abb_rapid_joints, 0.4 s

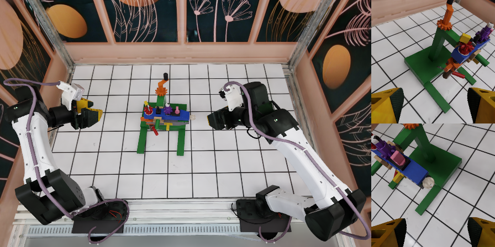R joints 27 65 66 -45 -17 3, 265 -122 267, 49 56 -67, 57 -79 -25, 58. L joints 28 74 72 -70 61 54, 281 290 283, 54 -70 -46, -68 -69 25, 59. Camera -167 -5 967, 49 -1 -87, -1 -100 1
T_ROB_R: MoveAbsJ [26.9,64.7,65.6,-45.0,-16.9,3.2], vmax, fine, tool0;
T_ROB_R: g_MoveTo 58.4;
T_ROB_L: MoveAbsJ [28.2,74.2,71.8,-70.3,60.8,54.0], vmax, fine, tool0;
T_ROB_L: g_MoveTo 59.2;

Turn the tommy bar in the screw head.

Stop;
